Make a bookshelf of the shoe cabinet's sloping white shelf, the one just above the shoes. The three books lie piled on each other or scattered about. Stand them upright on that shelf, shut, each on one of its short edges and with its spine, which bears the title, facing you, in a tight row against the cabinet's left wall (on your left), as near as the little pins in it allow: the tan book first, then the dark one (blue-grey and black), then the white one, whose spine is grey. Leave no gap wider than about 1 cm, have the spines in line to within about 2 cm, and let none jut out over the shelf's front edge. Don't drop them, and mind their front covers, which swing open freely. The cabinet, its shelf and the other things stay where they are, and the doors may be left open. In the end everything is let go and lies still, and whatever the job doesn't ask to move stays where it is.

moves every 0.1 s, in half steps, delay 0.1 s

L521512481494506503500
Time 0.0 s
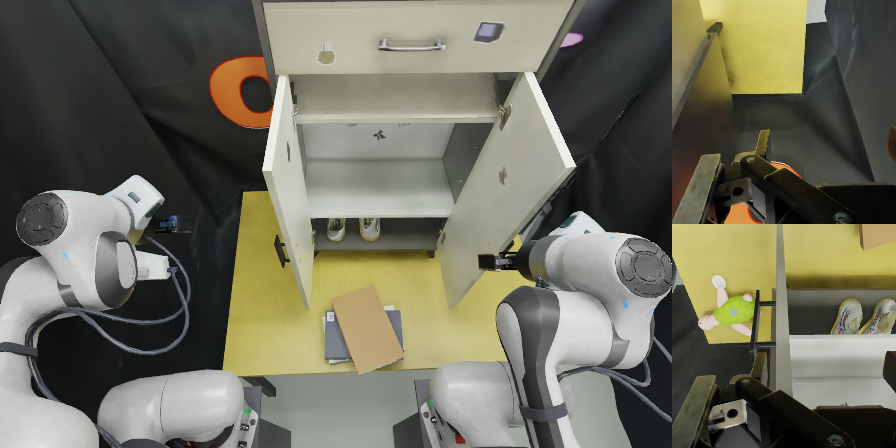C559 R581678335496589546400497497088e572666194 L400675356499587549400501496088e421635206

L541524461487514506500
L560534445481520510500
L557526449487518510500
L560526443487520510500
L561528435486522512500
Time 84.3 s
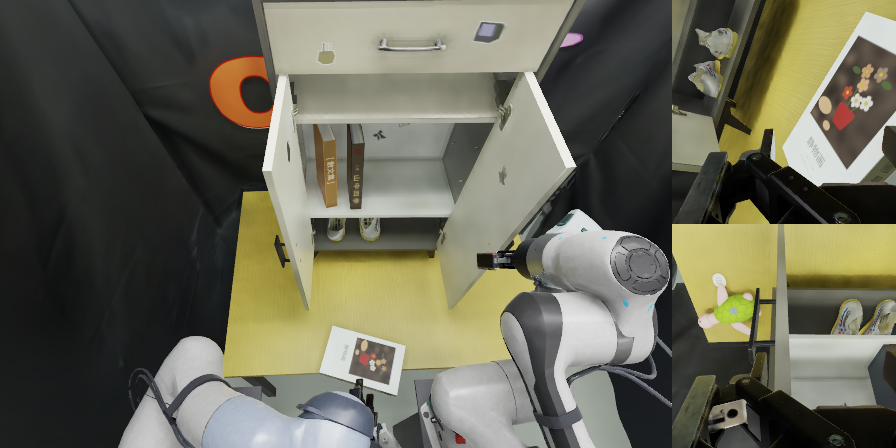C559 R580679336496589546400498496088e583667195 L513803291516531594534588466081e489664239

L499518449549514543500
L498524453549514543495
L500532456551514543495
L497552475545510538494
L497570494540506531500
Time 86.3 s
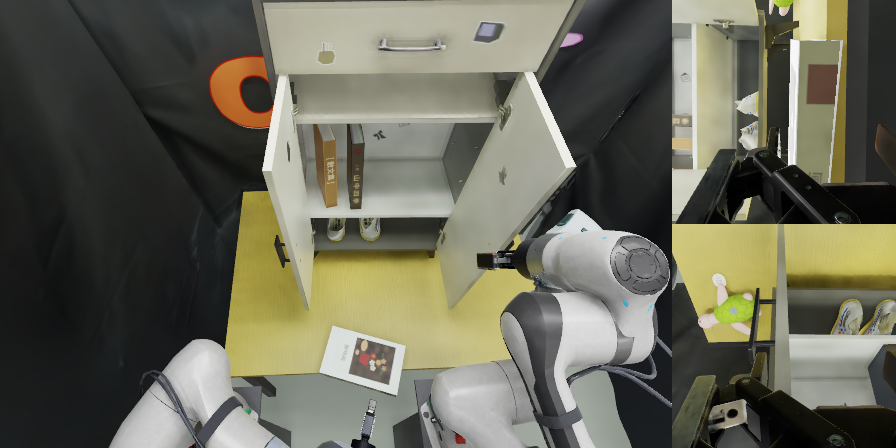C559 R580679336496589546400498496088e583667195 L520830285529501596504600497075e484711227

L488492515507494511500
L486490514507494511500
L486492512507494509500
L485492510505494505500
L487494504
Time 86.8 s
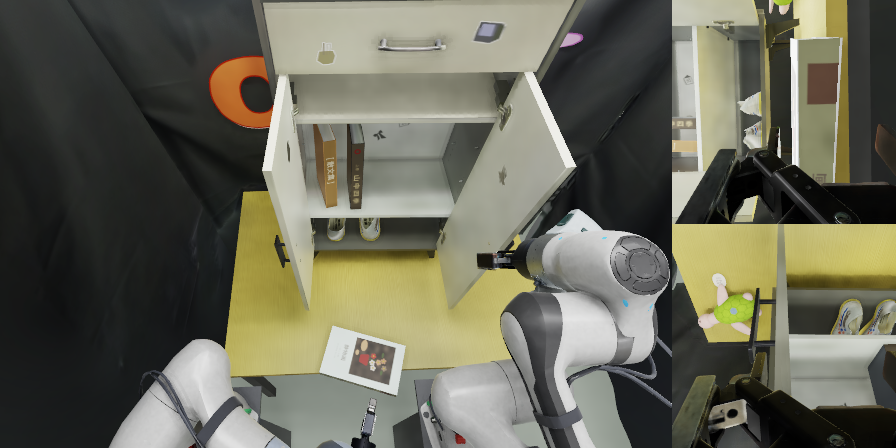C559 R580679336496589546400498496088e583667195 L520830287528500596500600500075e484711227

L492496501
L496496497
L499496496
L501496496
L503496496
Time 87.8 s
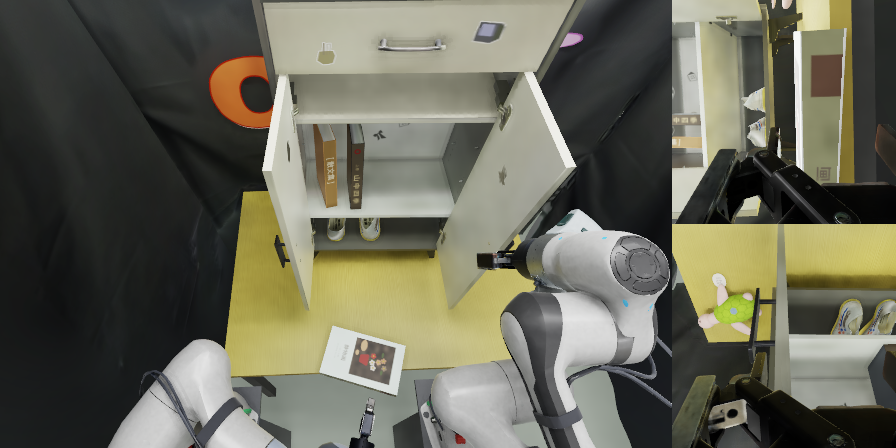C559 R580679336496589546400498496088e583667195 L519829287526499596499600501075e484712227

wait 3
L505502521
L511502540
L515504556
L517508567496500501500
L516512567494502501500
L516512561494502501500
L516510548494504501500
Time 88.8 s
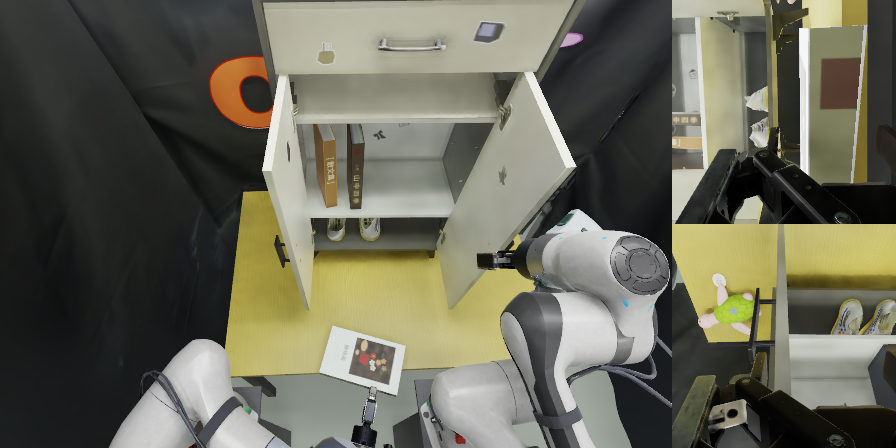C559 R580679336496589546400498496088e583667195 L521828296525497597500600503075e485712229

L514510530494506501500
L515510524494508501500
L514510520494510501500
L514510520494510501500e517488526
L513510522494508501500e516490528
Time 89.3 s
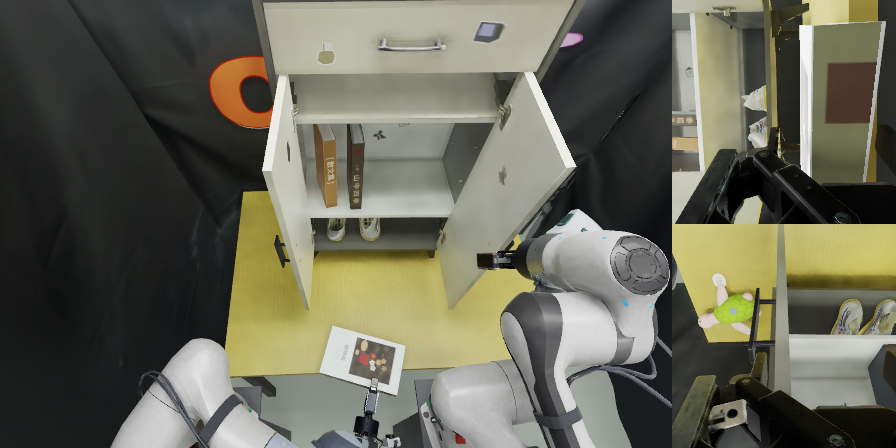C559 R580679336496589546400498496088e583667195 L522828302524497597500600503075e486713232

L511512526492508501500
L509512525492506501500
L508512519492506501500
L507510511492506499500
L507508505492508499500
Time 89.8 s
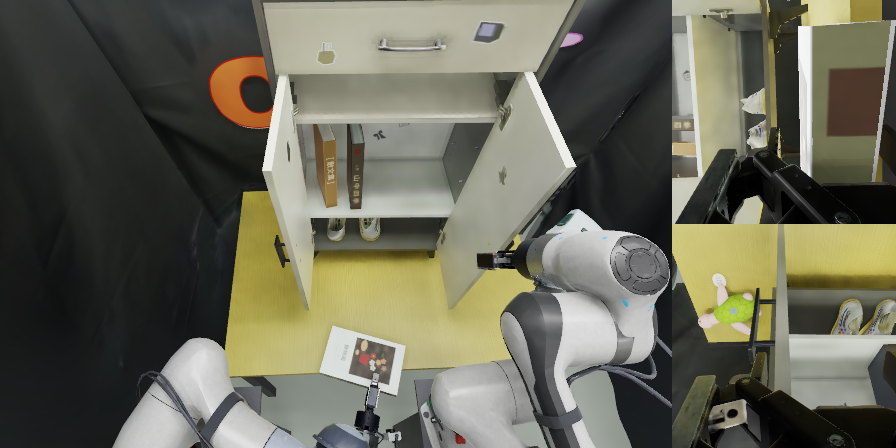C559 R580679336496589546400498496088e583667195 L523829306524497597499600503075e487713234

L508508503492508499500
L508508501494508499500
L508508503494508499500
L506506503494506499500
L502504502494504499500
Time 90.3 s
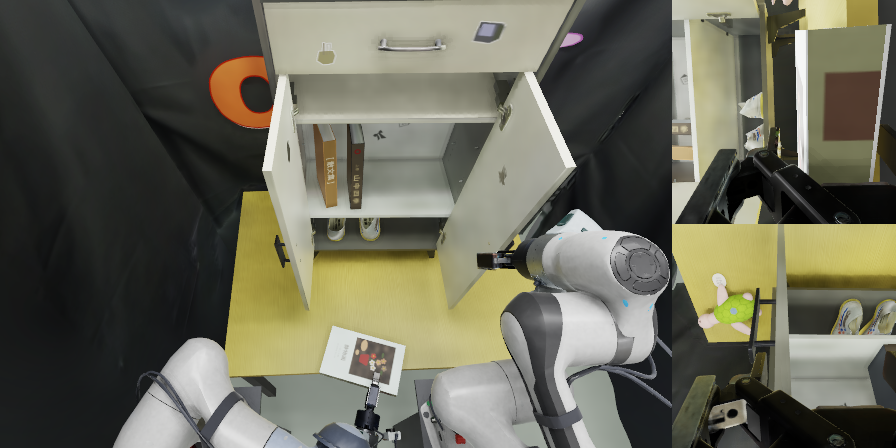C559 R580679336496589546400498496088e583667195 L524830306527499596500600501075e488712235

hold
L500496498
L501494494
L501494494
L501496496
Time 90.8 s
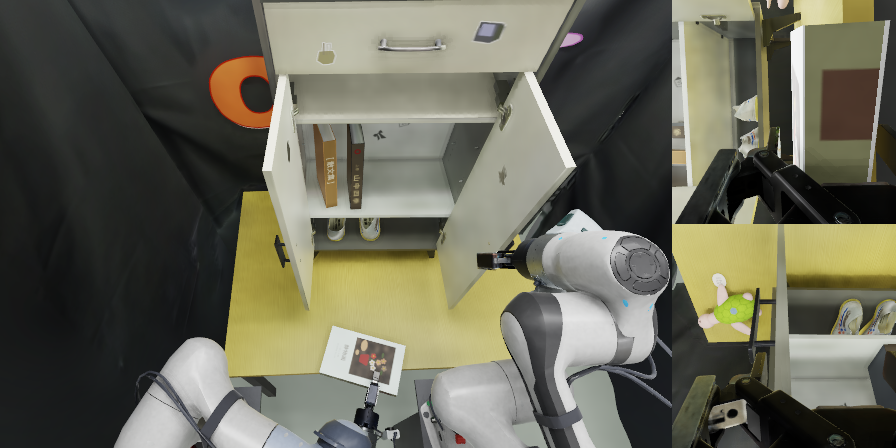C559 R580679336496589546400498496088e583667195 L524830306528501596500600499075e489712236

hold
hold
hold
hold
hold
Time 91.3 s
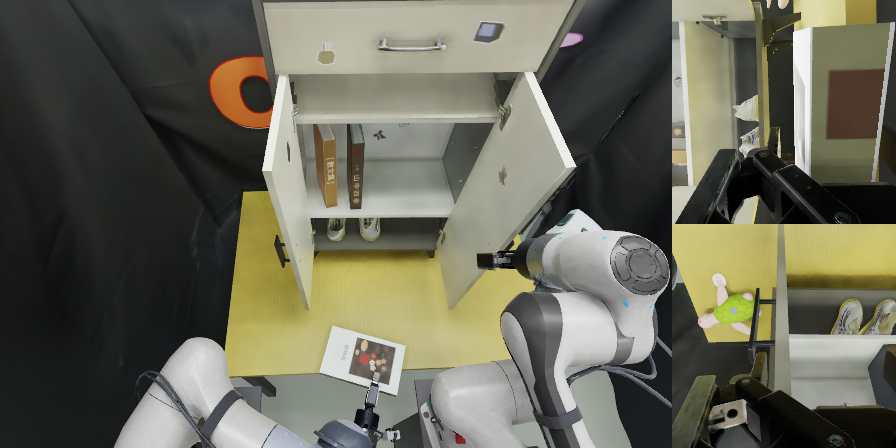C559 R580679336496589546400498496088e583667195 L524830306527501596500600499075e489711236

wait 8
L502502502502500500460
L502502502502500500460
L502502500502500500460
L502502500502500500460
L504500501502500500460
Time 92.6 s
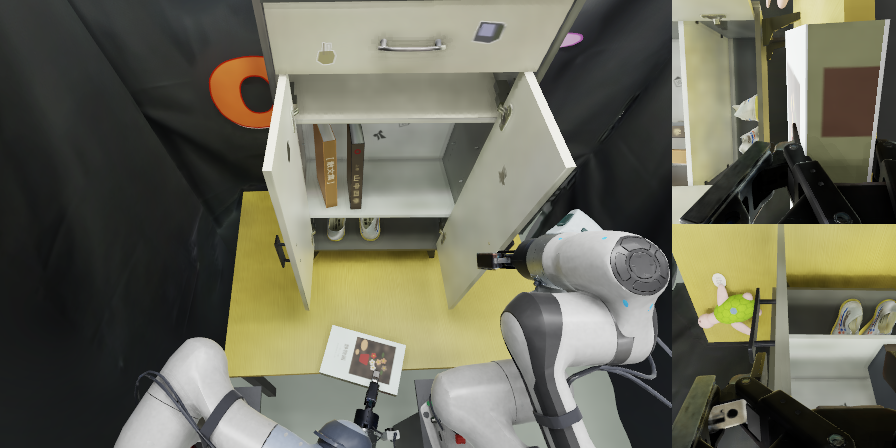C559 R580679336496589546400498496088e583667195 L524830306527501596500600499042e489711236

L504500501502500500460
L502498500502500500460
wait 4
L496496483
L490492466504500503490
L484478454
L477464443
L469418444
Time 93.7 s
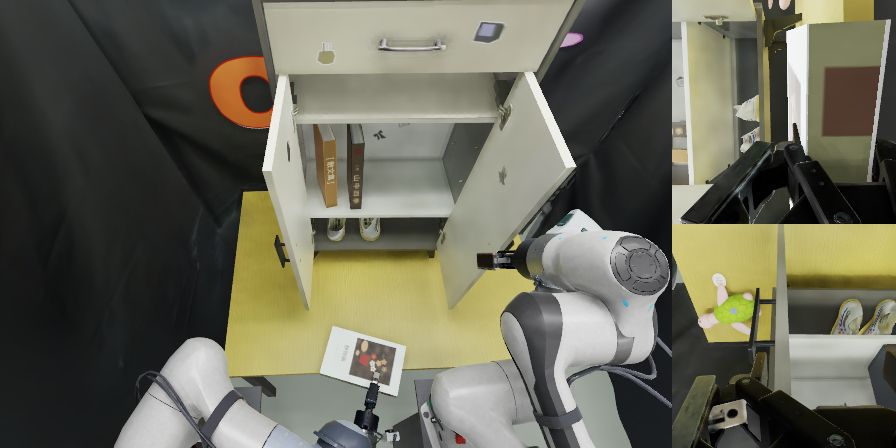C559 R580679336496589546400498496088e583667195 L524830304528500596500600500042e488710235

L460372450
L447346471497504490490
L449362485496502487490
L441356502493506477490
L439378518492512469490
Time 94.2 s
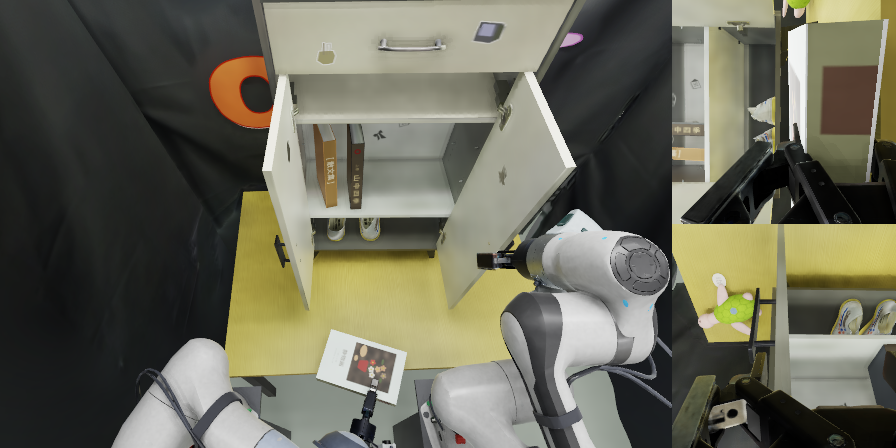C559 R580679336496589546400498496088e583667195 L520816298532499595505600499041e488699230

L440394526489520460490
L447402533488526456490
L453408536486528454490e486430480
L466386542482524453490e489402492
L477362549478518453490
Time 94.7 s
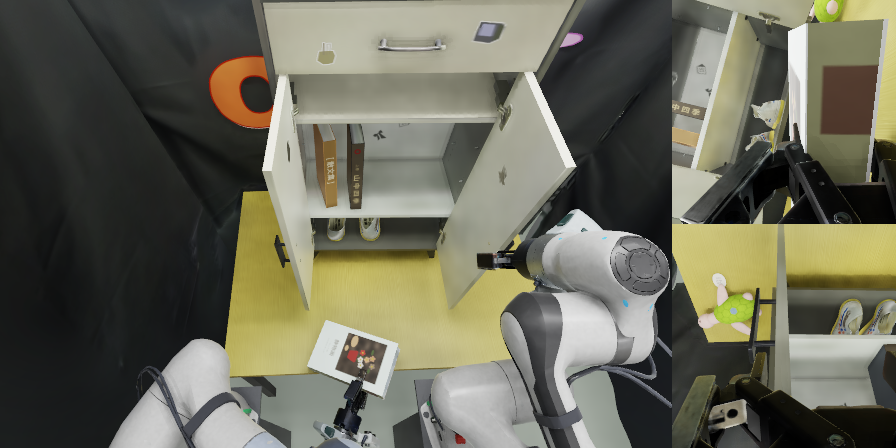C559 R580679336496589546400498496088e583667195 L513806303541497591528595490041e488688228

L491332555473508458490
L495354540478502471490
L495342540473496476490
L497336542471492478490
L497324552465490477490
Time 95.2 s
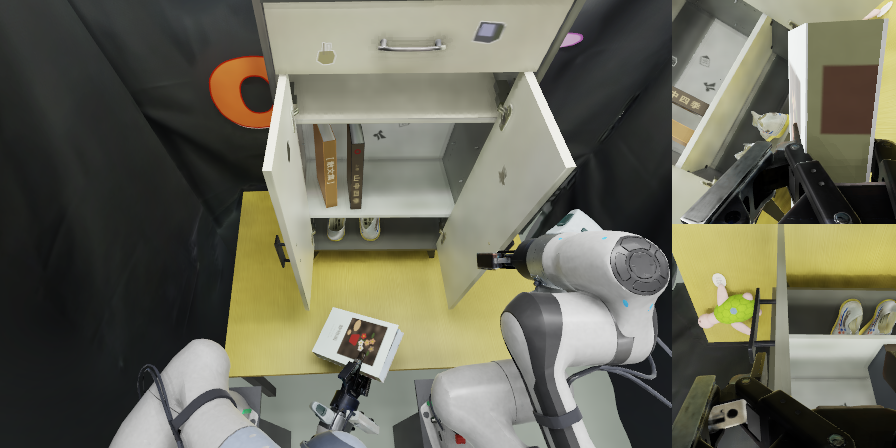C559 R580679336496589546400498496088e583667195 L515788312546499589547585477041e486671230

L488356545472490482490
L486352547470486484490
L486348547468484486490
L496338550466484485490e366296632
L501324553465482487490e330296645
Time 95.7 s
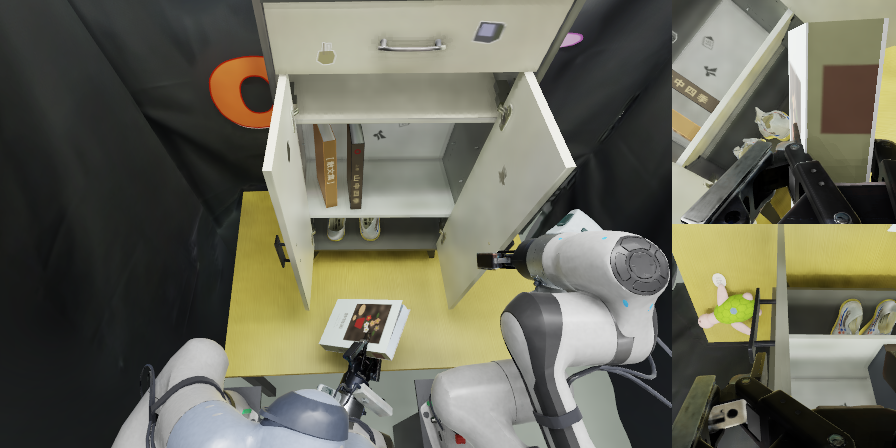C559 R580679336496589546400498496088e583667195 L519767320540509591558575467040e478643242

L493358537473486490490
L493356541473486490490
L495356542471486488490
L502348547472486486490
L509338554470484482490
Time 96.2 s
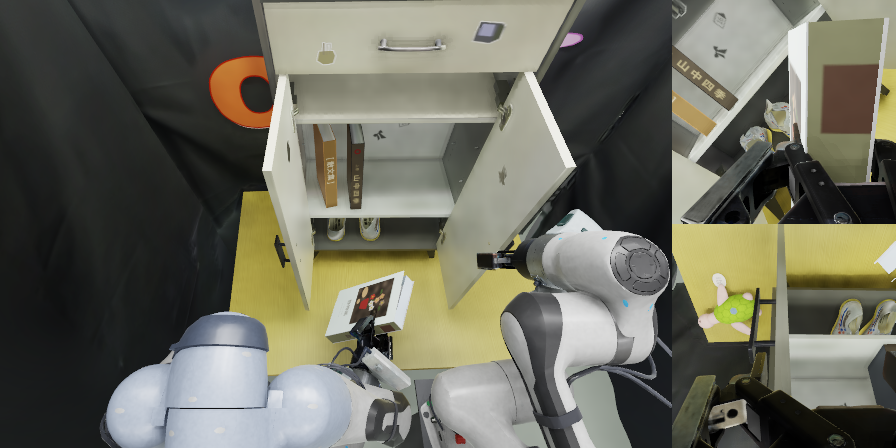C559 R580679336496589546400498496088e583667195 L522744329531523592566565462040e457619260

L510332562471482478490
L507332568471480476490
L509338574475478473490
L510344578478476471490
L513356586482472467490
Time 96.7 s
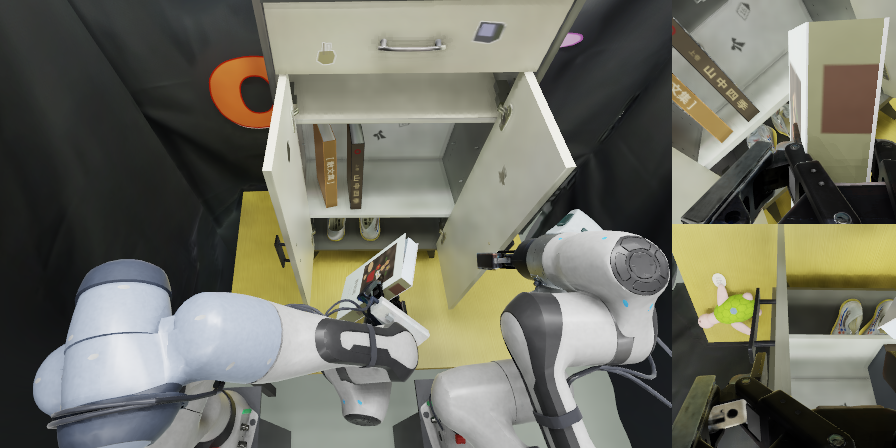C559 R580679336496589546400498496088e583667195 L526718343523533591578549462040e431609274

L514364595485470464490
L515380603493470461490
L514394611498468457490
L513416605501470460490
L514436597503472462490
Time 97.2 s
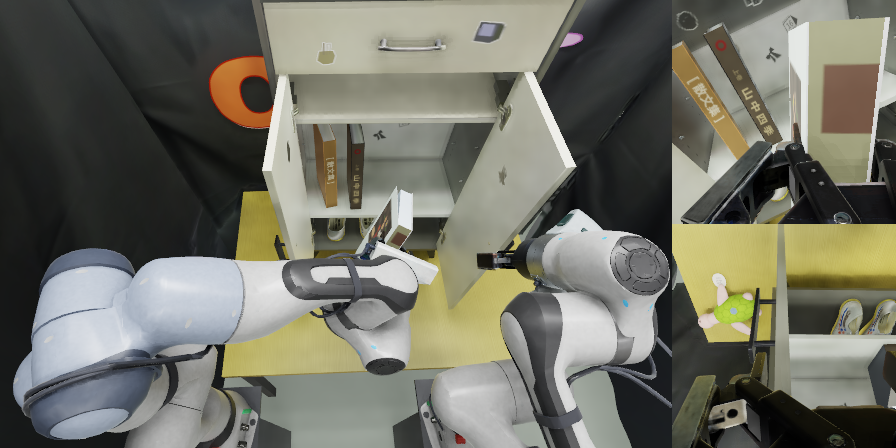C559 R580679336496589546400498496088e583667195 L526697363513534593592530476040e423608278

L517452587504476466490
L522464563504482472490
L523472555505486476490
L524474550505490480490
L522476547502492482490
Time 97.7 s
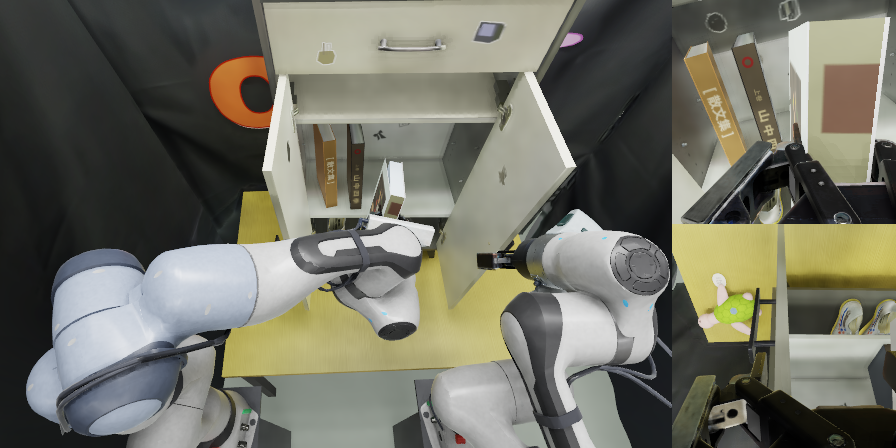C559 R580679336496589546400498496088e583667195 L526691378506530595598517488040e428609278

L519474543502492482490
L517472539502494484490
L516472530502494484490
L517474526502496486490
L517474522502496486490
